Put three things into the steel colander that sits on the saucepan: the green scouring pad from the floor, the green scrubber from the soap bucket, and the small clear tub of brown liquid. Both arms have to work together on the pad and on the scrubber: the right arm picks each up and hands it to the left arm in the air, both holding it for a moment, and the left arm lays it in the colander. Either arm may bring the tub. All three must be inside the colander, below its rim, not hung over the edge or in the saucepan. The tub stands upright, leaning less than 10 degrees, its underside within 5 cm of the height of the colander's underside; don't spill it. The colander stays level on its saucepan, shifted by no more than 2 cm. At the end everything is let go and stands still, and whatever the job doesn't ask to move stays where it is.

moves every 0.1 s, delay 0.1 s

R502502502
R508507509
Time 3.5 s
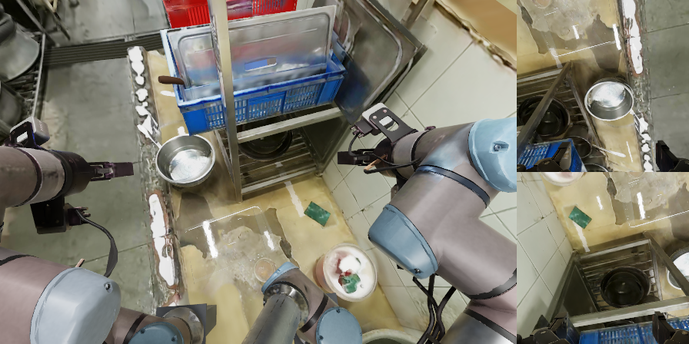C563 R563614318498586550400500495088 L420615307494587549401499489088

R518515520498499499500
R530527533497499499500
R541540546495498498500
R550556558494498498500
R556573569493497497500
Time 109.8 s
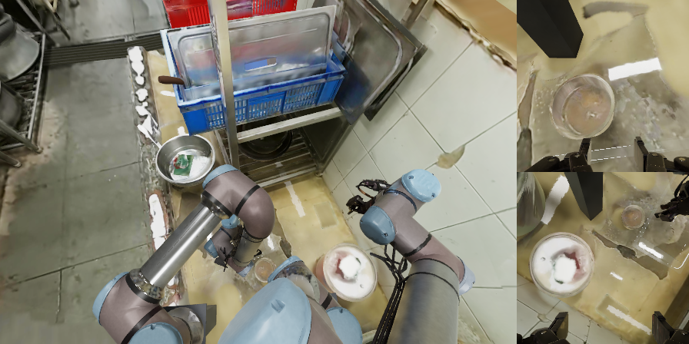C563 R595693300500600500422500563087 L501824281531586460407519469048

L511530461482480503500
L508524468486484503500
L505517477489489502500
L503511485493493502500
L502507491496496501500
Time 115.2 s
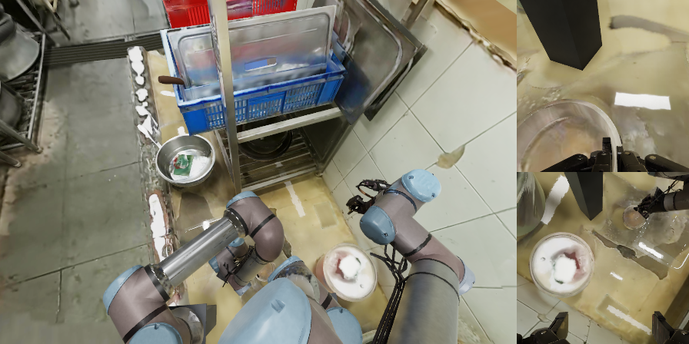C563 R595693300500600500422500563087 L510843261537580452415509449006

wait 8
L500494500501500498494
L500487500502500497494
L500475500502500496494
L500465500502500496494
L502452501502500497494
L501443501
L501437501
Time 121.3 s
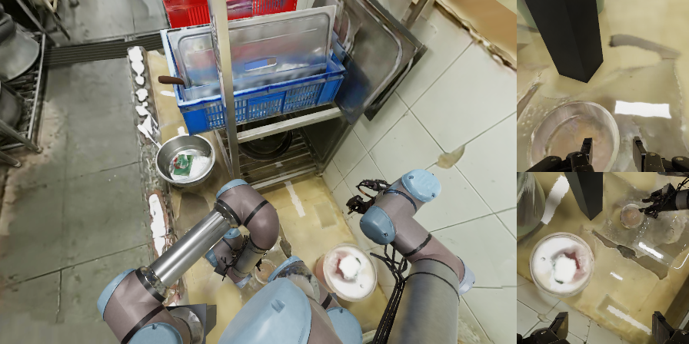C563 R595693300500600500422500563087 L507831265539576448414509449045

L498504501
L498504502499500500500
L499503501
L499502501
hold
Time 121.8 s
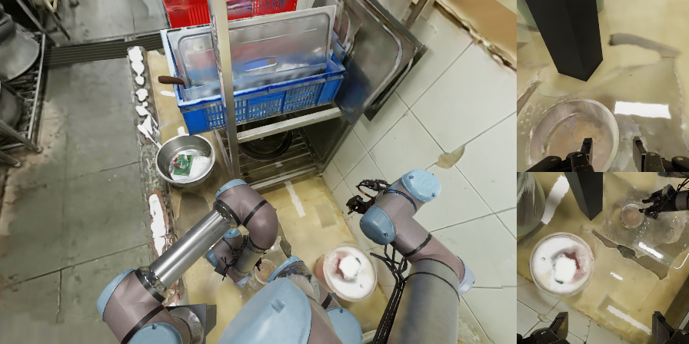C563 R595693300500600500422500563087 L507833265539576447414508449045

hold
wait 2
L501504497
L503507494
L505510491
L506511490
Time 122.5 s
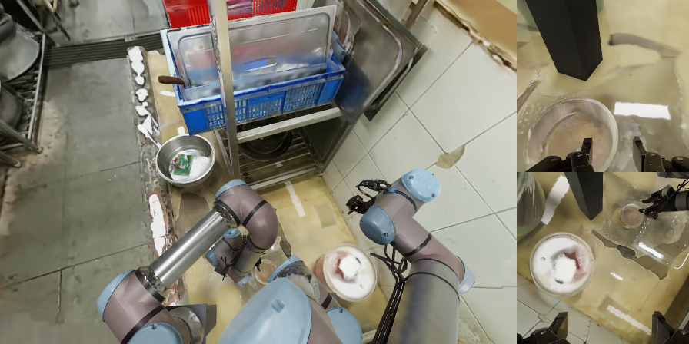C563 R595693300500600500422500563087 L507834265539575447414508449045

L507511490
L506510491
L505510492
L504509493
L504509494
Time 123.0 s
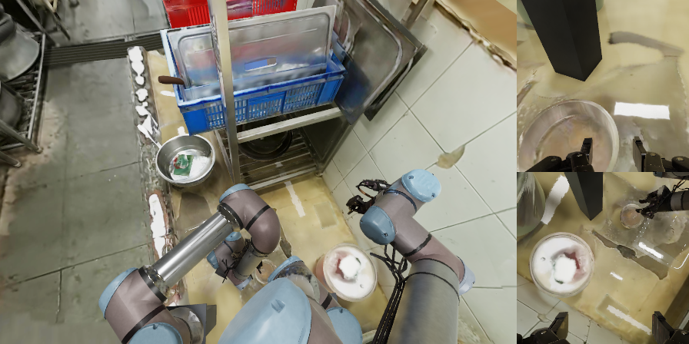C563 R595693300500600500422500563087 L508837262539575447414508449045

L504509495
L503508496
L503508496
L503506497
L502506497
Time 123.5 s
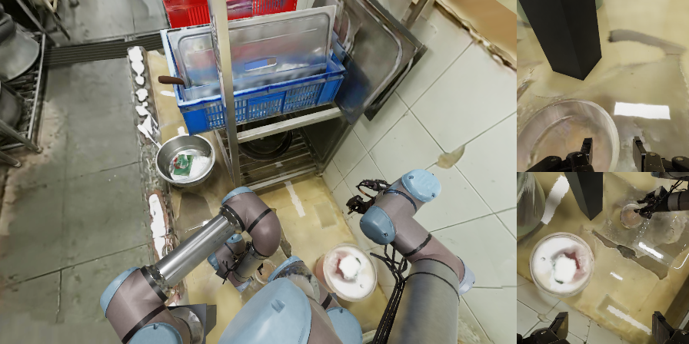C563 R595693300500600500422500563087 L509840261539575447414508449045

L502505497
L502505497
L502504497
L502504498
L502504498
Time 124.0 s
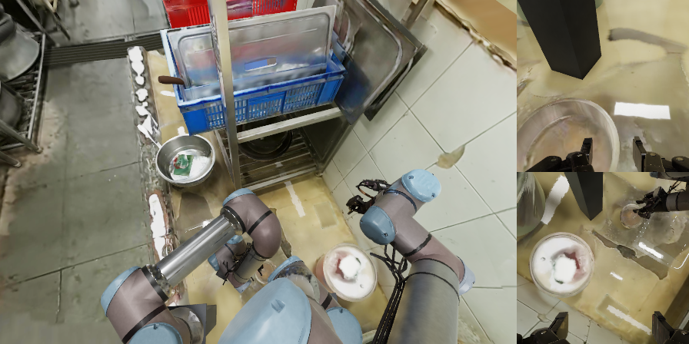C563 R595693300500600500422500563087 L510841260539575447414508449045

L502504498
L502504498
L502503498
L502503498
L502503498
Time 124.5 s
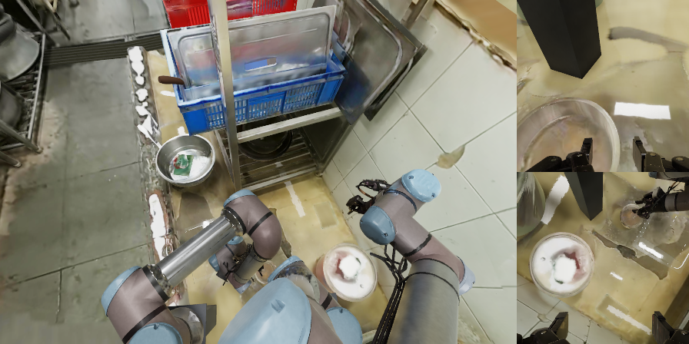C563 R595693300500600500422500563087 L510842260539575447414508449045

L501503498
L501504498
L501503498
L501503498
L501502499
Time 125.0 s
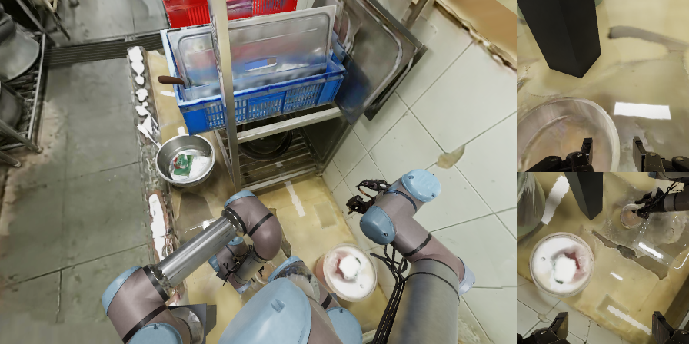C563 R595693300500600500422500563087 L510843259539575447414508449045

hold
hold
hold
L501500500500500500460
L501500500500500500460
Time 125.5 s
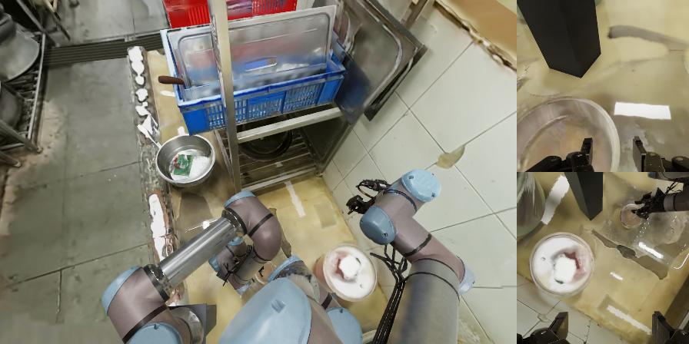C563 R595693300500600500422500563087 L510844259539575447414508449045

L501499500500500500460
hold
L500499500500500500464
L500499500500500500478
L500500500500500500492
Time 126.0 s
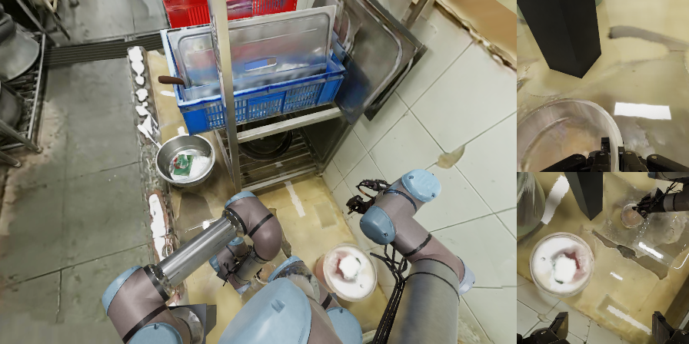C563 R595693300500600500422500563087 L511844259539575447414508449008

L500500500500500500493
L500500500500500500493
L500500500500500500493
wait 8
L500496500500500499493
L500492500501500498493
L500488500502500497493
L501485501502500496493
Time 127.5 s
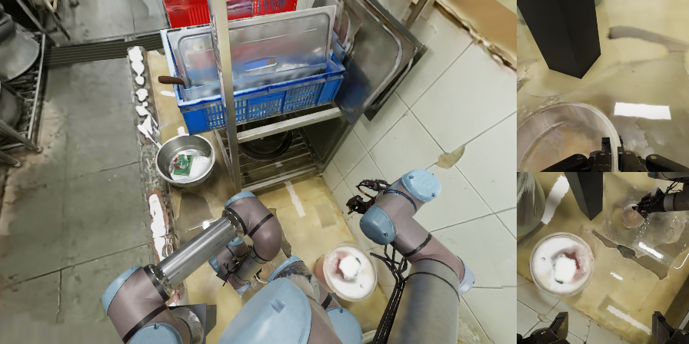C563 R595693300500600500422500563087 L510843258539575447415509449007

L501487501502500496493
L501490501502500497493
L501494501
L501496501
L501498502
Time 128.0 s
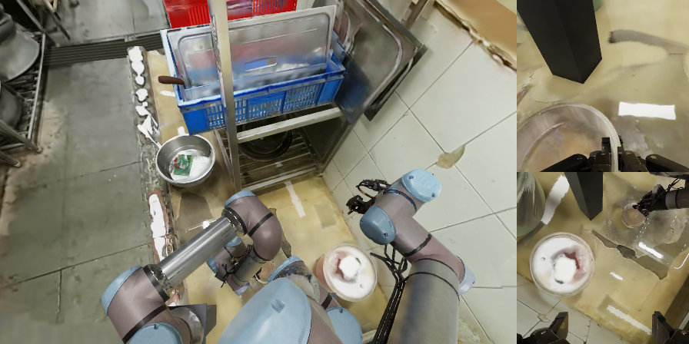C563 R595693300500600500422500563087 L510840258542575448415512449007

L501498502
L501499502
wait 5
L501488501
L500477500
L500467500
L500460500
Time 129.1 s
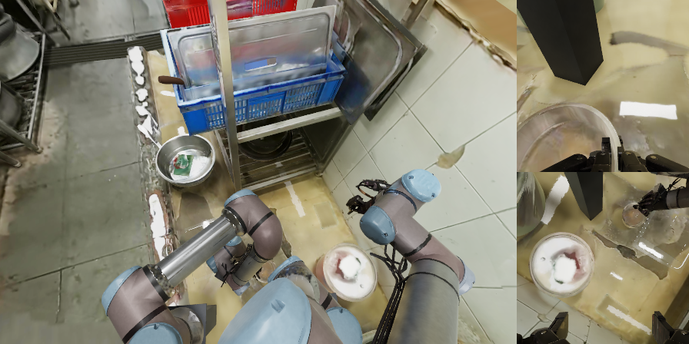C563 R595693300500600500422500563087 L511836259542575449415513449007

L500457500
L500455499
L500455499
L500454499
L500465499
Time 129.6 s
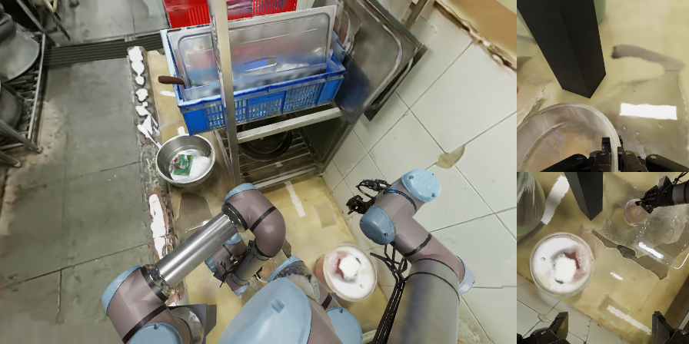C563 R595693300500600500422500563087 L511823259542575449415513449007

L500476499
L500487499
L500494499
L500498499
hold
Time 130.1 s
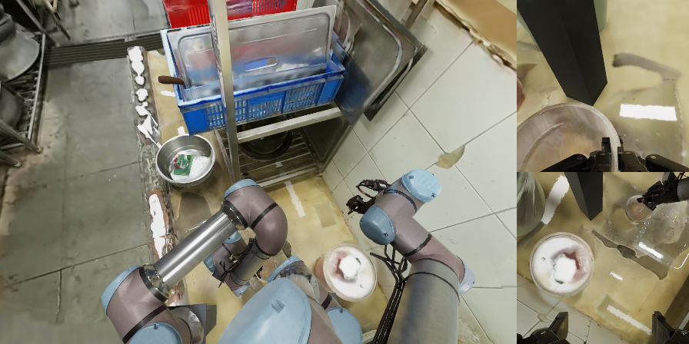C563 R595693300500600500422500563087 L511817259542575449415513449007

hold
hold
hold
hold
hold
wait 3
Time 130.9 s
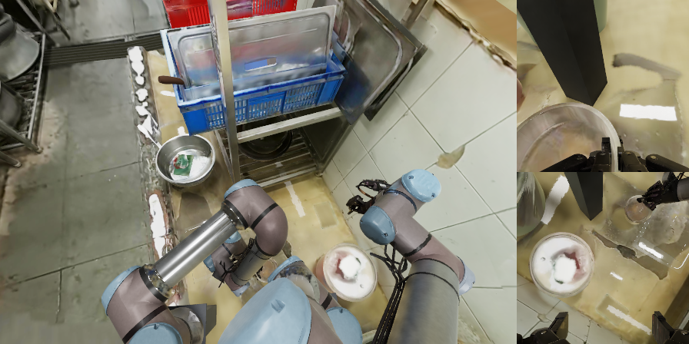C563 R595693300500600500422500563087 L511817259542575449415513449007

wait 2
L499498505
L498495517500497500493
L494489535500495500493
L489480558501491500493
L479471580501488501493
L465462597501485501493
